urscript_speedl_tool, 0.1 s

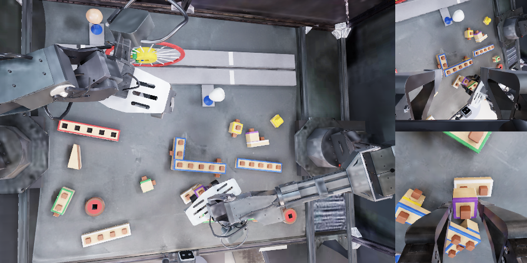R 234 806 -116, -1 100 0, -86 -1 -52, 31. L 67 520 89, 61 79 4, 77 -57 -28, 49. Camera 870, 27 96 7, 96 -27 0

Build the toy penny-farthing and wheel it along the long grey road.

speedl(in_tool([0.000, 0.000, 0.000, 0.00, 0.00, 0.00]), a=5) # right
rq_move(255) # right
speedl(in_tool([0.008, -0.191, -0.171, -0.11, 0.67, -0.05]), a=5) # left
rq_move(57) # left
